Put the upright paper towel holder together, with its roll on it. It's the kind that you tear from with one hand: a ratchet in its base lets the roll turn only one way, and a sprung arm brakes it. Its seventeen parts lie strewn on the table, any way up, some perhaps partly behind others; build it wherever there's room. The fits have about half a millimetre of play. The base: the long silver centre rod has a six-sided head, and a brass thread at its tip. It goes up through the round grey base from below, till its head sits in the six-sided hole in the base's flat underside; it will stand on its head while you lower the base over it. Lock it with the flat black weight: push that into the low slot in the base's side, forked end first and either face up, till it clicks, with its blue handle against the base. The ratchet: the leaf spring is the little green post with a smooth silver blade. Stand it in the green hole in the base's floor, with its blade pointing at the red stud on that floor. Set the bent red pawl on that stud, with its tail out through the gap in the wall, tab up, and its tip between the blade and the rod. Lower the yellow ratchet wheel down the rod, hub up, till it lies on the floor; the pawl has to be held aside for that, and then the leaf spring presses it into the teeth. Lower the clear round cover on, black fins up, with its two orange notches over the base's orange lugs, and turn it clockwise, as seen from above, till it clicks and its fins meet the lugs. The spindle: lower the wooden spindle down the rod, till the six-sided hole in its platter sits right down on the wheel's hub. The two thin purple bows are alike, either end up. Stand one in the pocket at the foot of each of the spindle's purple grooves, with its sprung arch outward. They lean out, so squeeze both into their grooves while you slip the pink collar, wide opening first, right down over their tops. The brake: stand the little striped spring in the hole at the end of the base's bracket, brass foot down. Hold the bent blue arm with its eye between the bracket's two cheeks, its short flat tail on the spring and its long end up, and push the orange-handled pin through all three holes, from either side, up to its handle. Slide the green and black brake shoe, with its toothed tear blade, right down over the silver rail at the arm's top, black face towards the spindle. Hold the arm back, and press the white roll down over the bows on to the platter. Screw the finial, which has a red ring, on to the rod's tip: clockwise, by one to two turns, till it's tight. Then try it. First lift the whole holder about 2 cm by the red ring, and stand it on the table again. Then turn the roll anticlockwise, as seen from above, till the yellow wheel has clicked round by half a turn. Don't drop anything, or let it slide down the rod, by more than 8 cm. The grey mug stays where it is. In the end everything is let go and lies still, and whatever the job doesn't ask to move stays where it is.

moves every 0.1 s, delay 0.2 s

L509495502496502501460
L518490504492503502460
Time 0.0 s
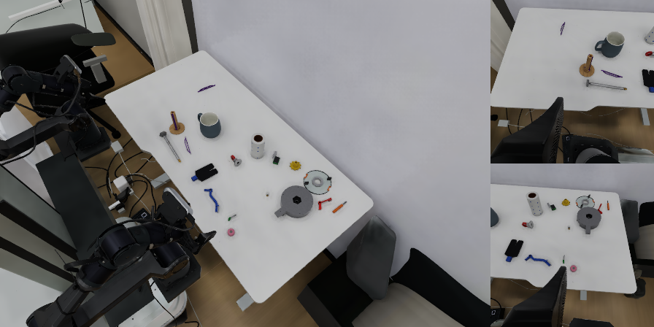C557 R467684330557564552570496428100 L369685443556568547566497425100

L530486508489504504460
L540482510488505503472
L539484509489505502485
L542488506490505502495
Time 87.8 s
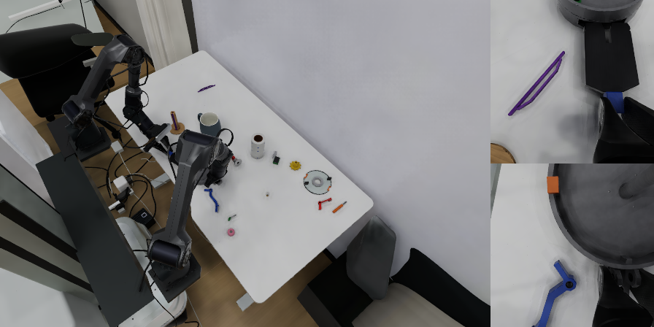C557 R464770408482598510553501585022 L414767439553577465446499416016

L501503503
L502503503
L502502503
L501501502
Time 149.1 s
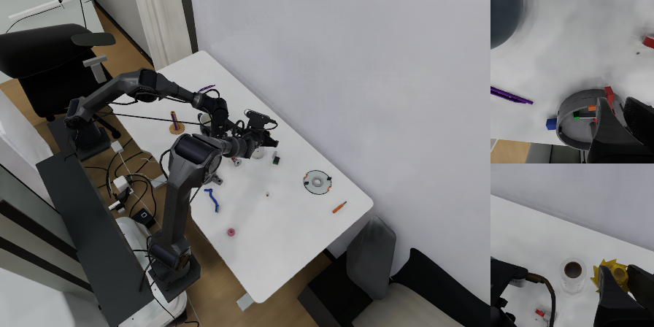C557 R507712426534558574591498460021 L465757432488598487576500435021

R449473464501497501490
R449482467501496501490
R450490471500494502490
R450506486499491502490
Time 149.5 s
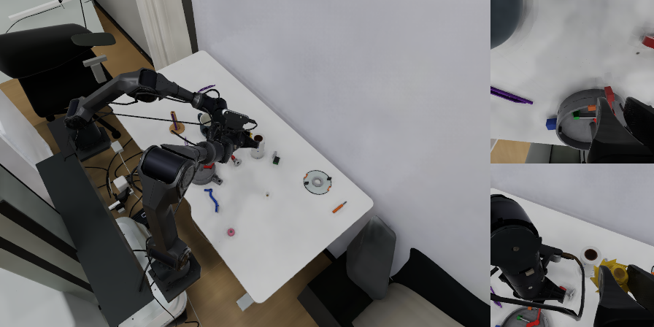C557 R490702416530557576593499464021 L465757432488598487576500435021

R449517500498489502490
R447528512497487501490
R447533518497486501490
R446537517496486500490
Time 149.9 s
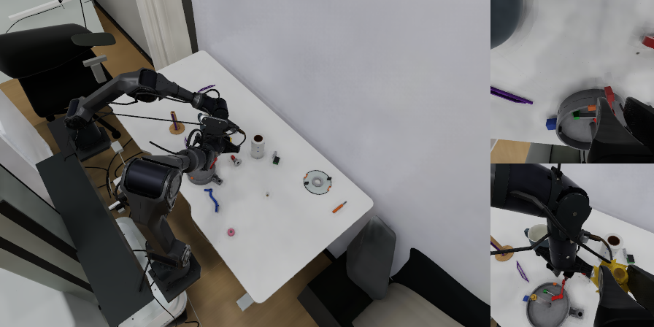C557 R473705414519559578597501476021 L465757432488598487576500435021

R446538514496486500490
R453531511498488499490
R462524510499491499490
R479512507501495499490
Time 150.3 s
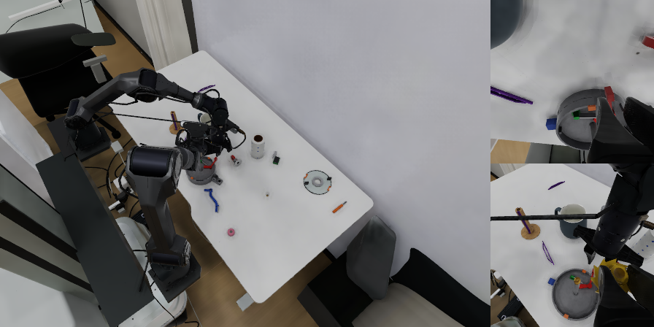C557 R454719417505565576600500493021 L465757432488598487576500435021

R492504505
R499499504
R502498504
R502499503
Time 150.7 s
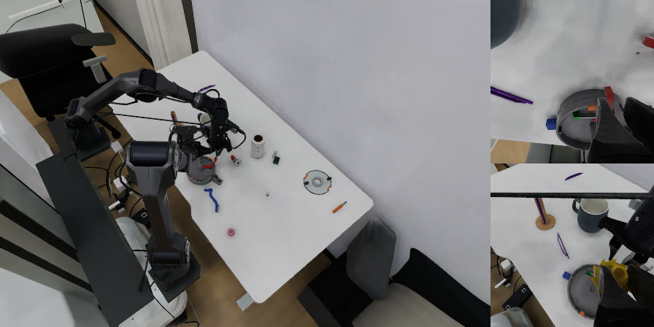C557 R448722418502565576600500498021 L465757432488598487576500435021

R502499503
R501499502
R501499502
hold
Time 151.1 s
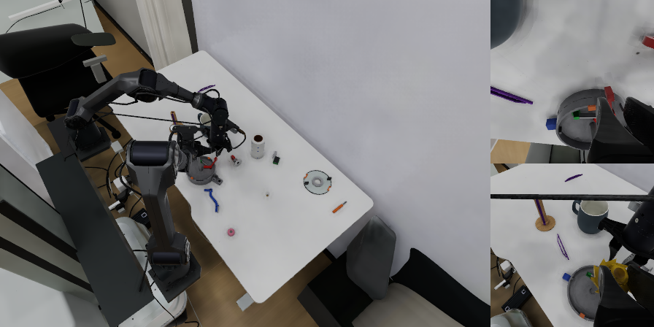C557 R448722419502564577600499498021 L465757432488598487576500435021

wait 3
R501502500
R502504500
R503505500
R503505500
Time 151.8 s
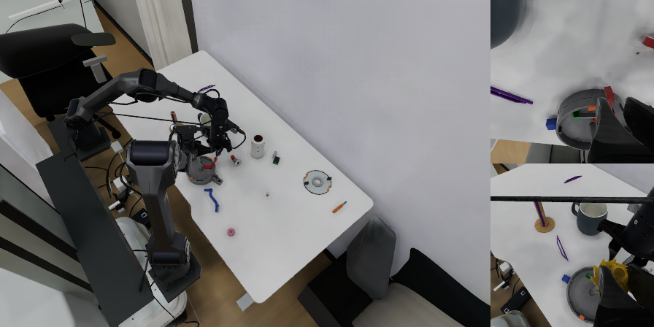C557 R449722419502564577600499497021 L465757432488598487576500435021

R502503500
R501502500
hold
hold
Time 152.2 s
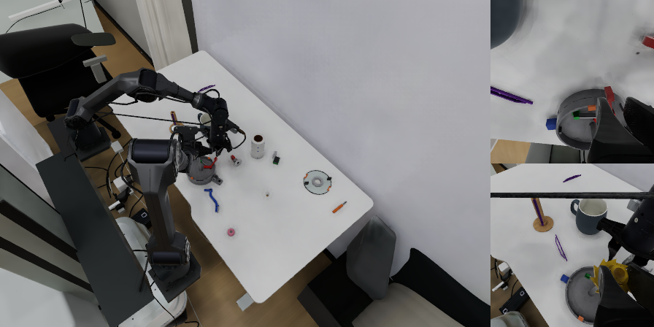C557 R449723419503564577600499497021 L465757432488598487576500435021

hold
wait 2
R500501500
R500502500
R500503500500500501490
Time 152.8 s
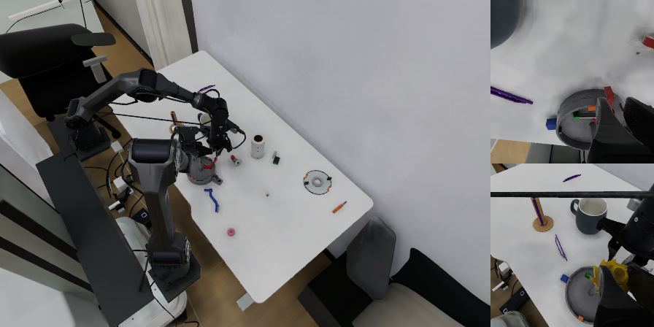C557 R449723419503564577600499497021 L465757432488598487576500435021

R500503500
R500504500
R500504499
R500504499
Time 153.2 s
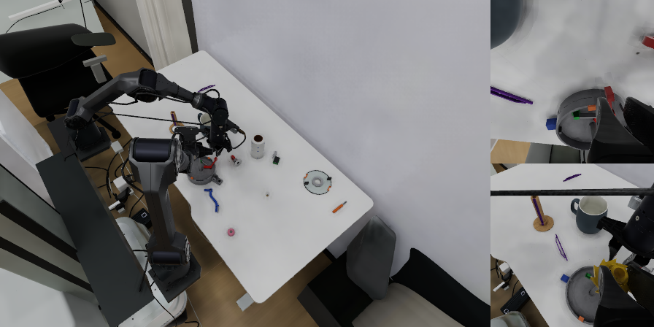C557 R449724419502564577600500497021 L465757432488598487576500435021

R500505499
R500505499
R500505499
R500504499
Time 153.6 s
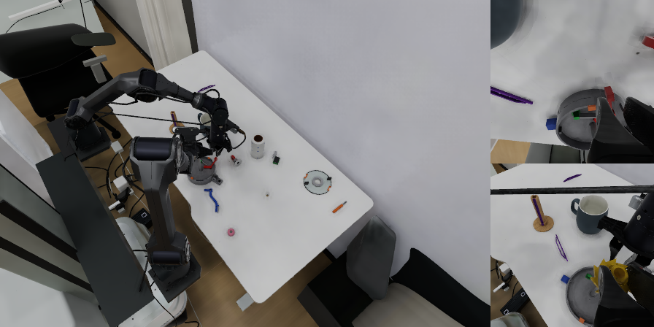C557 R449725420502564577600500497021 L465757432488598487576500435021

R500502499
hold
hold
hold
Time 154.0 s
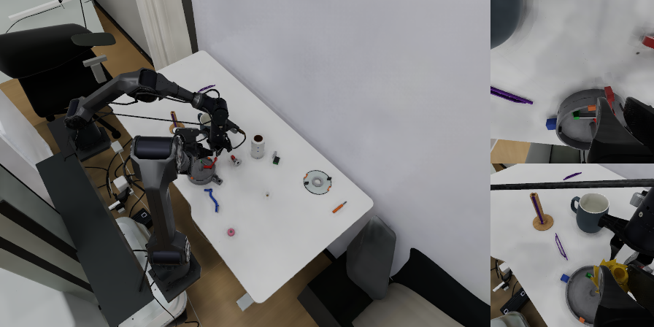C557 R449726420502564577600500497021 L465757432488598487576500435021

R500507499 L502503499
R500512500 L503507498501501499500
R500521500 L503512498
R499527499 L503515497
R499530500 L504516497
R499531500 L504516496
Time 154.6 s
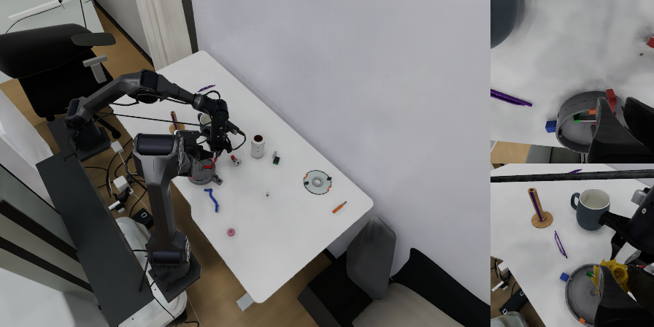C557 R449732420502564577600500497021 L464760432487598487576501435021

R499531500 L505513495
R499530500 L506510494
R499531500 L508505492
R499530501 L510502491
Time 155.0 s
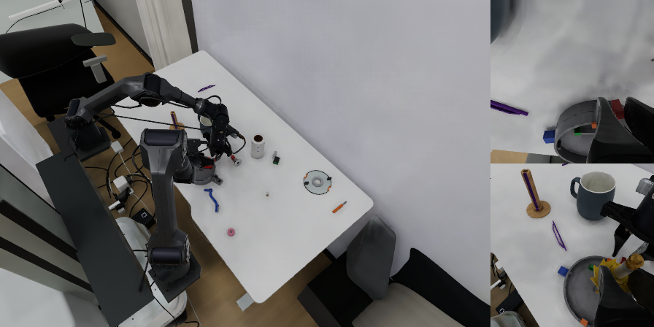C557 R449743419502564577600500497021 L464765431487598487576502435021

R499521500 L508500492
R499518500 L508500491
R499517500 L507500491
R499517500 L507500491
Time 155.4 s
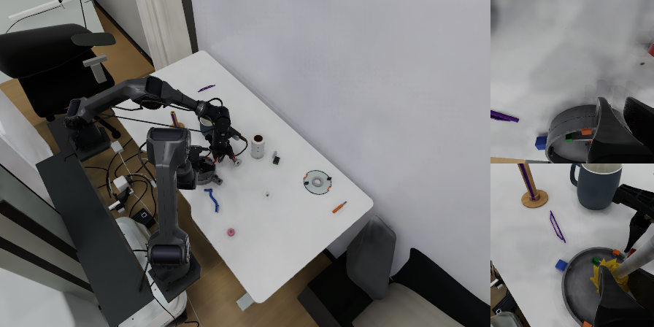C557 R449750419502564577600500497021 L467765430489599487575500434021

R499513500 L504500492
R499511500 L503500491
R499510500 L503499490
R499510500 L503499489
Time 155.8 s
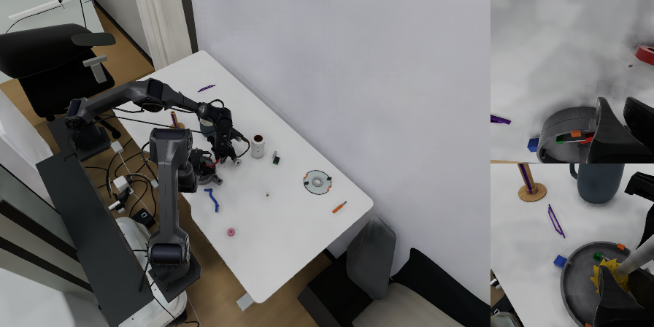C557 R449755419502564577600500497021 L469765428490599487575500434021

R499509500 L502499489
R499506500 L502499489
R499503500 L503500488
L502500490
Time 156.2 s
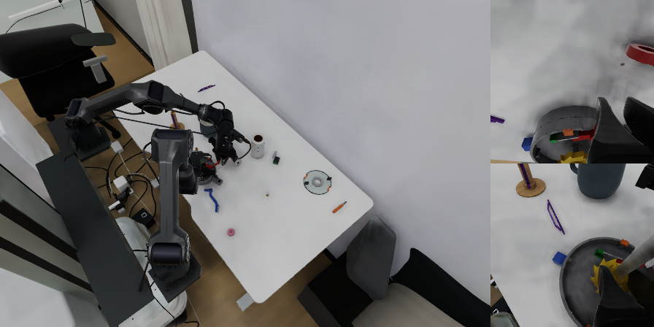C557 R449758419502564577600500497021 L471765426490599487575500434021

L500500492
L499500494
L498500495
L499500495
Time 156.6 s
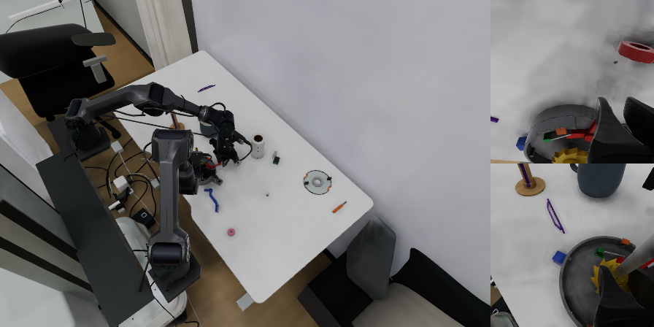C557 R449758419502564577600500497021 L471765425490599488575500434021

L499500495
L499500496
L499500497
hold
hold
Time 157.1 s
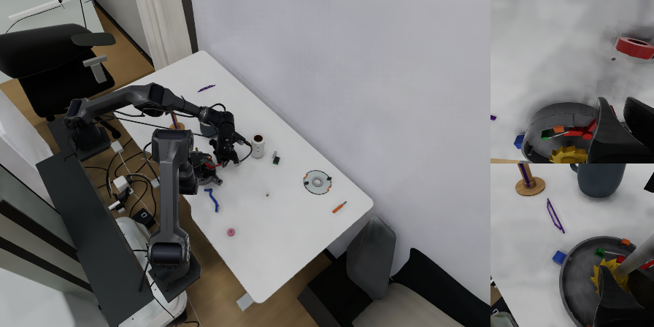C557 R449758419502564577600500497021 L471765424489599488575500434021

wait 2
R500502500
R501503500
R501505500
R500506500
R500507500
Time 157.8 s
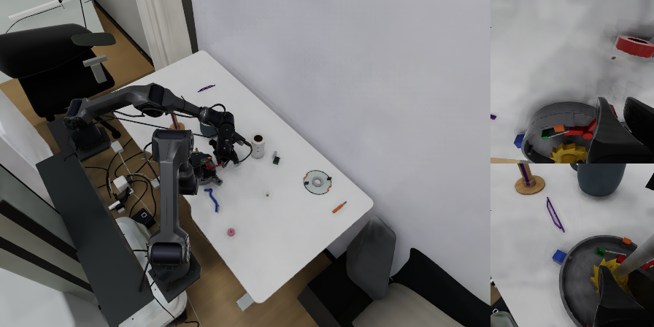C557 R449759419502564577600500497021 L471765424489599488575500434021

R500507500
R500506500
R500505500
R499503500
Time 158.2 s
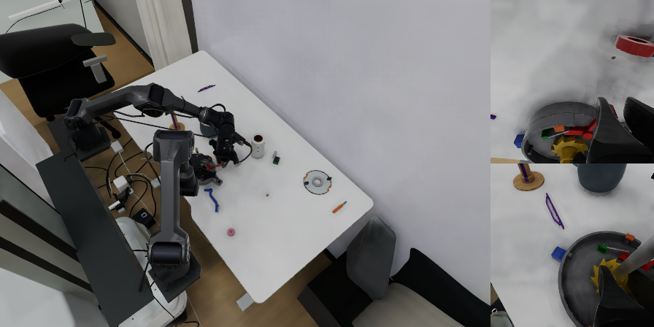C557 R449762419502564577600500497021 L471765424489599488575500434021

hold
hold
hold
hold
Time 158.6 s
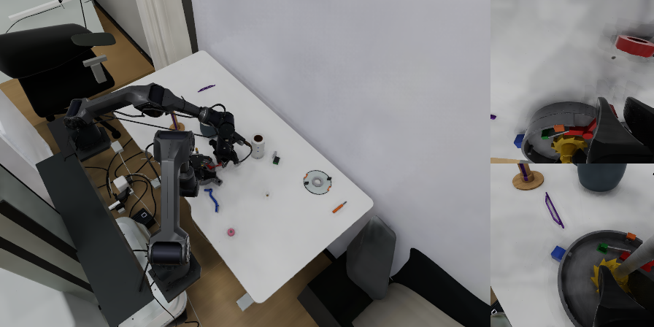C557 R449762419502564577600500497021 L471765424489599488575500434021

hold
hold
R500501499499500500514
R501501499499500500514
R500501499499500500512
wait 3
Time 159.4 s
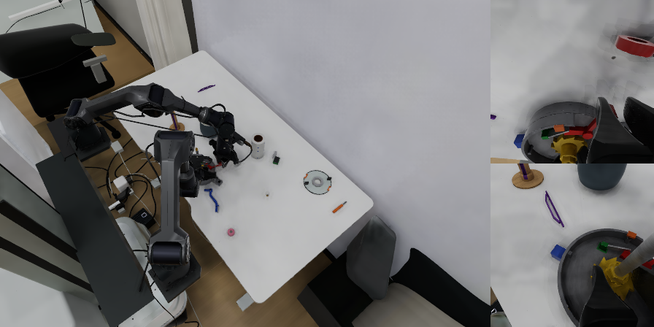C557 R449763419502564577600500497034 L471765424489599488575500434021

hold
hold
hold
hold
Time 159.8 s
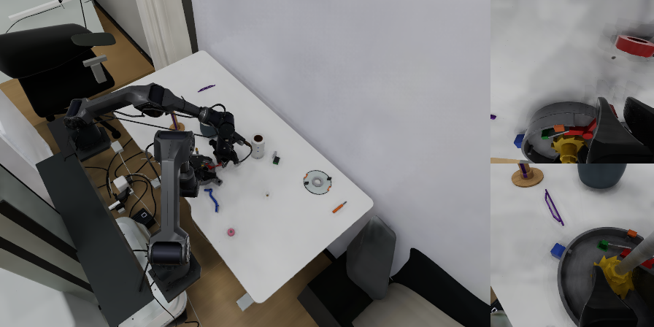C557 R449763419502564576600500497034 L471765424489599488575500434021

hold
L499500503
L498500506
L497500508
L495500510500501500500
L496498512
L500496510
L501495510
L501494510
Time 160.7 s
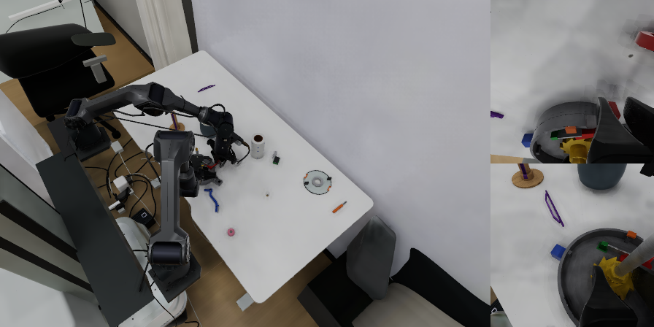C557 R449763419502564577600500497034 L468767426485598488575503434021

L502495509
L504495508
L505495507
L505495506
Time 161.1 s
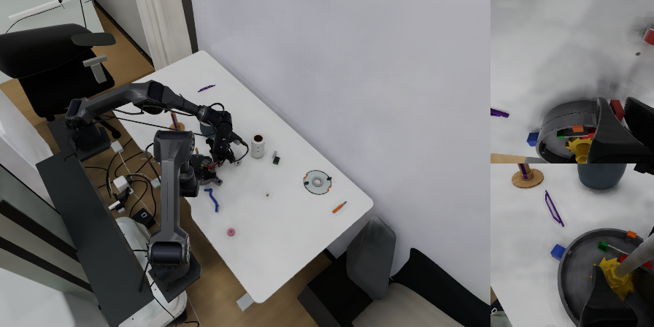C557 R449763419502564577600500497034 L467766426485598488574503433021

L505495506
L505495506
L504496504
L502498503
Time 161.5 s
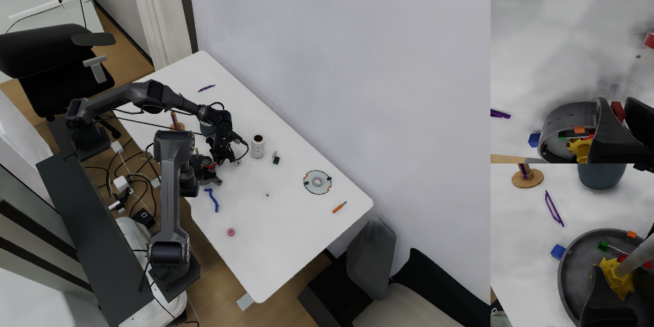C557 R449763419502564577600500497034 L467766427487598488574502433021

hold
hold
hold
hold
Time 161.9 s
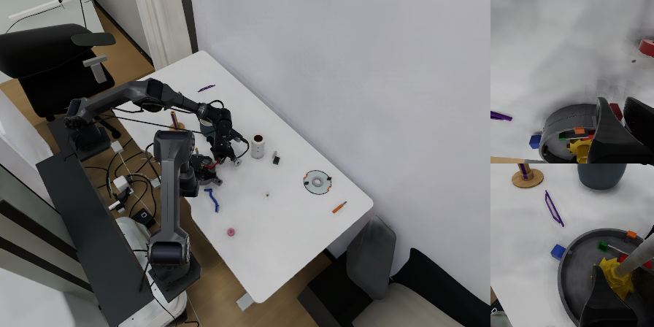C557 R449763419502564577600500497034 L468765428488599488575501434021

hold
R500497495 L500494500
R499493490 L500489501
R498487482499500502500 L501481502
R497482475498501505500 L502477502
R495478473494504515495 L500477502
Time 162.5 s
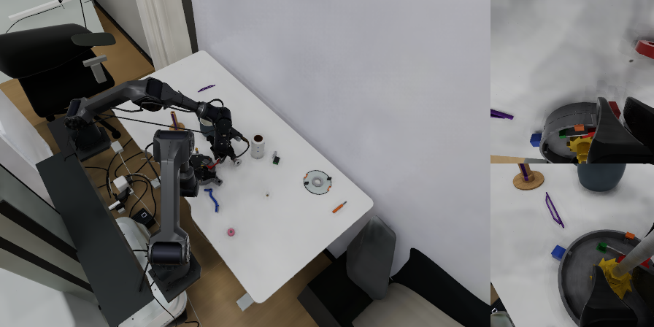C557 R449761417502565576600500497034 L469763428490599488575499434021

R492477473490506523495 L498480502
R499479467481513530500 L499486502
R505482461474517532500 L500492502
R521484455472522525500 L500495501
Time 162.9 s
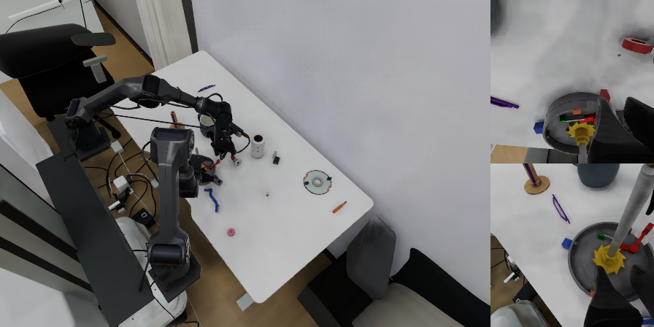C557 R447752409493571570597521489029 L469757428490599488575500433021

R535486451472525516500 L500497501
R547486452476526505500 L500497501
R553486455479526498500 L500497501
R556484457483526492500 L499498501
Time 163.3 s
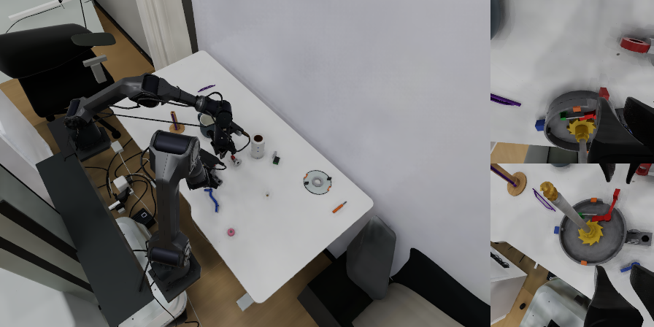C557 R456745397491586551584534457029 L469756429489599488575500433021

R558482458486526489500
R557482462488525488500
R555483465490525489500
R554491482492524491500
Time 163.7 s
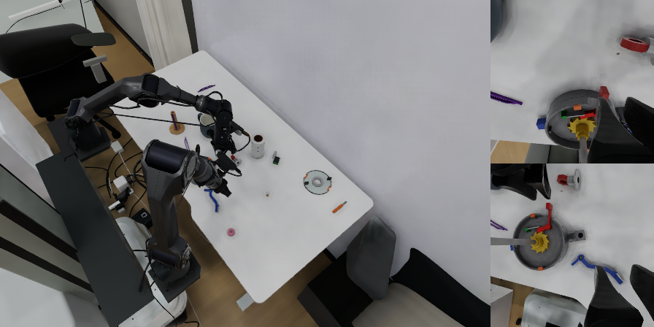C557 R475738385514592537571517431029 L469756429489599488574500433021

R555496500495523492500
R557504519496518492500
R557513527496516493500
R558520529497515493500
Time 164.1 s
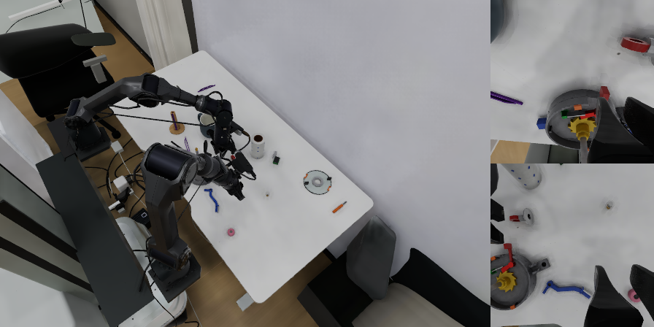C557 R492735385530591527553508415029 L469756429489599488574500433021

R559523527497515492500
R560525524498516491500
R561526522499516491500
R562528518500516490500
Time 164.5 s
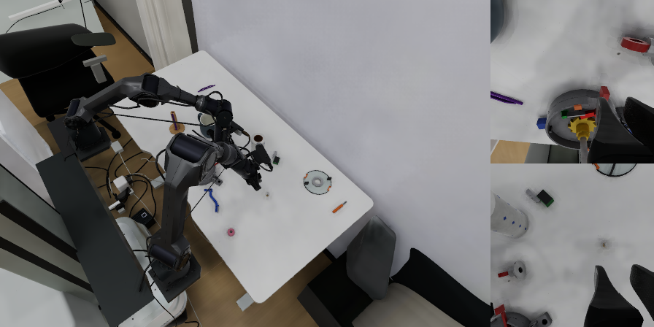C557 R510741396541589520539503408029 L469756429489599488574500433021

R562529515500516489500
R562531510500516489500
R561532507501517488500
R553528503501515489500
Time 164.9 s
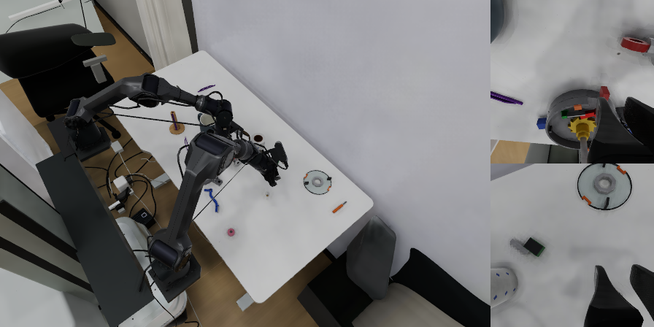C557 R530751404553583514523501403029 L469756429489599488574500433021

R545524499501513490500
R528515497500508494500
R515507496499504496500
R507503495498502498500
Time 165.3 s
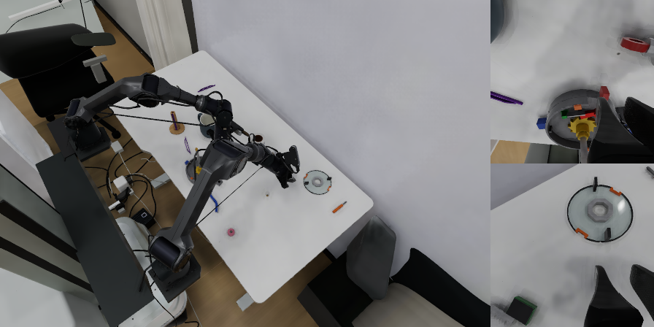C557 R544760406563578508510502401029 L469756429489599488574500433021

R504501496
R504502496
R503502495
R502502496
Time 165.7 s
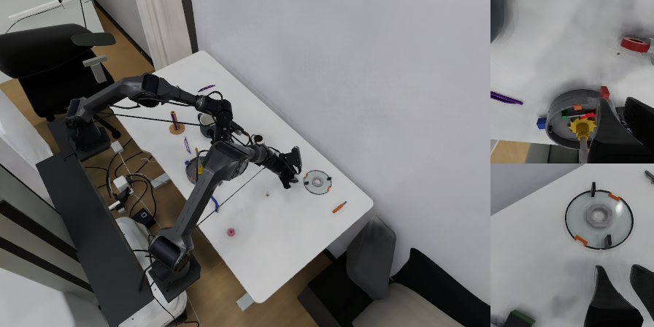C557 R545760406564577507509502400029 L469756429489599488574500433021

R502501497
R501501498
hold
hold
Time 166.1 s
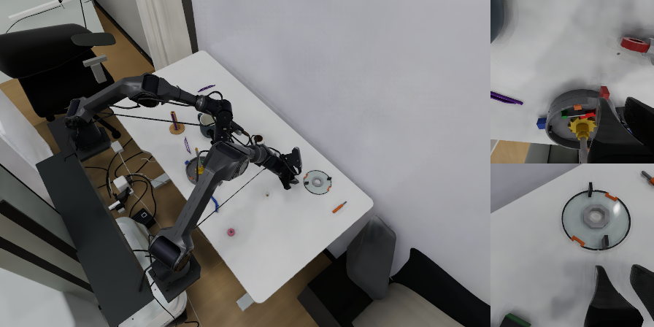C557 R545760405564577505508500400029 L469756429489599488574500433021

hold
R507503500
R513507500
R520510500
R521512500
R518512501
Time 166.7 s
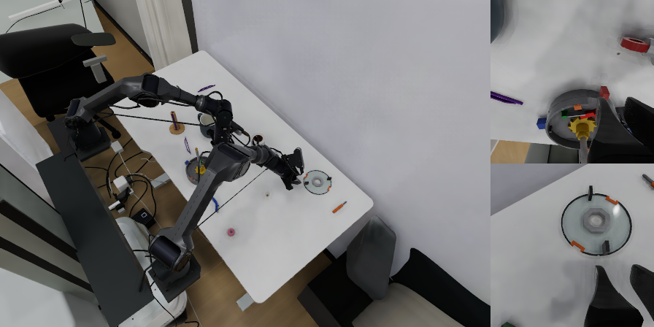C557 R549762404565576505508500400029 L469756429489599488574500433021

R513511502
R509510503
R507509504
R506507504
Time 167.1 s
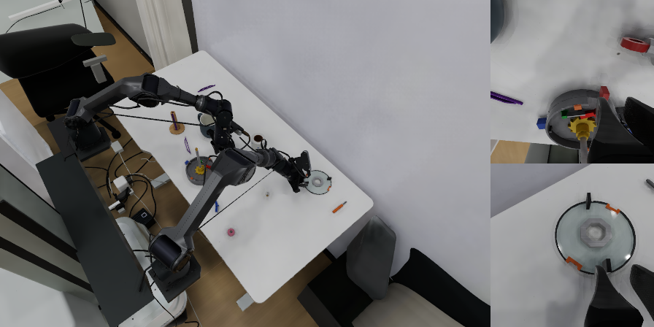C557 R555765404565576504507499400029 L469756429489599488574500433021

R504506504
R503506504
R503507505
R503507505
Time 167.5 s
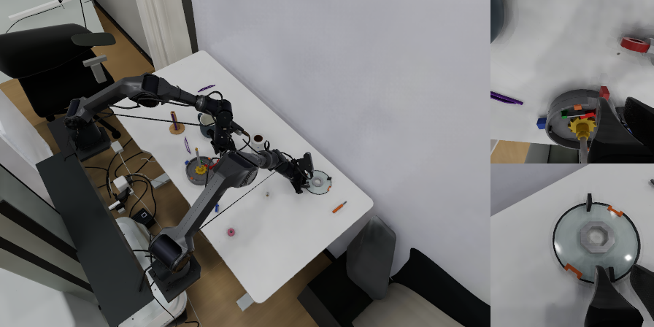C557 R558767404565576504507499400029 L469756429489599488574500433021

R501505505
R500503504
R499501504
R498501504
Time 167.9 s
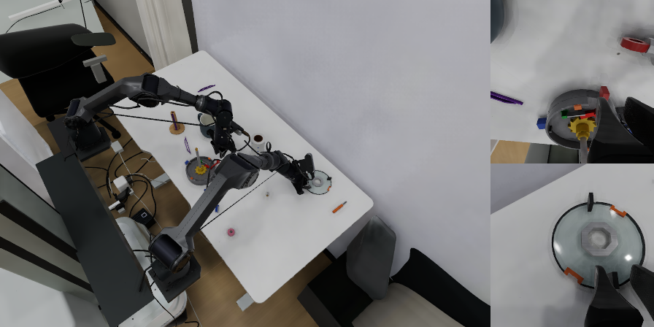C557 R559769404565576504507498400029 L469756429489599488574500433021

R498501505
R498501505
R498500504
R499500503
hold
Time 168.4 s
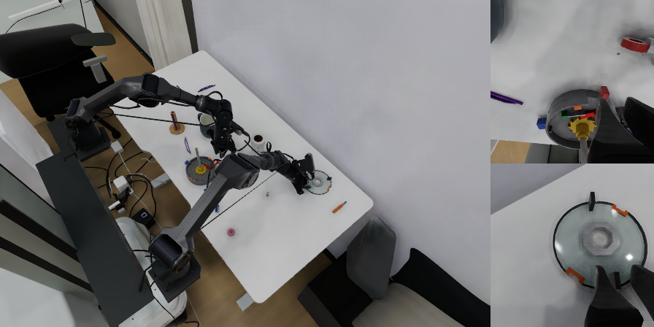C557 R558769404564576505508500400029 L469756429489599488574500433021

hold
R500500500500500499470
R500500500500500499470
R500499500500500499484
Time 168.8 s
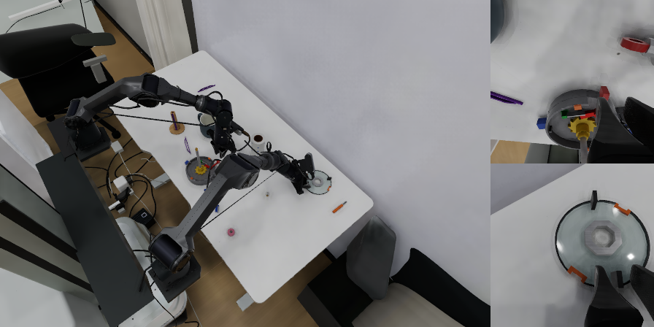C557 R558769405564577505508500400015 L469756429489599488574500433021

hold
hold
R499500500500500500496
hold
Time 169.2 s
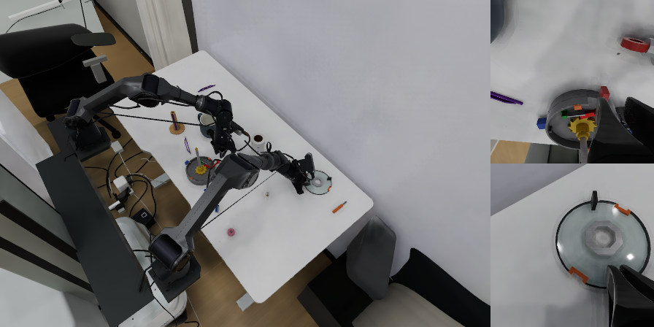C557 R558769405565576505508500400005 L469756429489599488574500433021

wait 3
R499493501 L502491509502494498506
R498486502500498500495 L504481518505488496506
R494475512500492500495 L505467531508479492500
R490465524500487500495 L506459541510472489500
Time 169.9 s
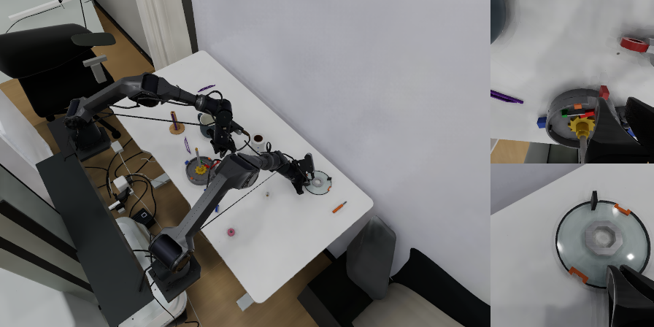C557 R558769404564577505508500400005 L469753430490599489577501436026

R483458540501478499495 L504454547511468487500
R475457551501472498495 L501452548511466486500
R469457555501468497495 L496451547510466485500
R466458556501466496495 L493451546508466484500
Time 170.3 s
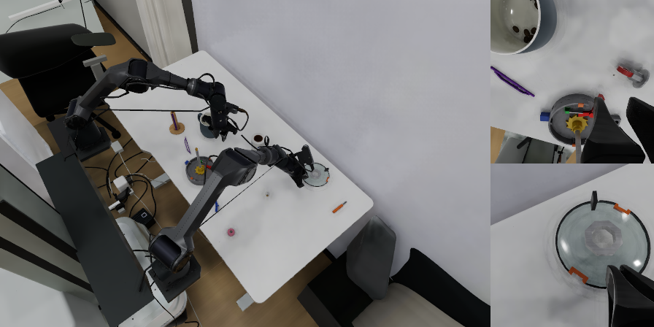C557 R553758412562577516526499404005 L470738444504600500593496463027

R464456553501466495495 L490451544507466483500
R464454550502467493495 L487451543506467482500
R463452547503468492495 L484451541505468481500
R461451546504468491495 L481451539504468480500
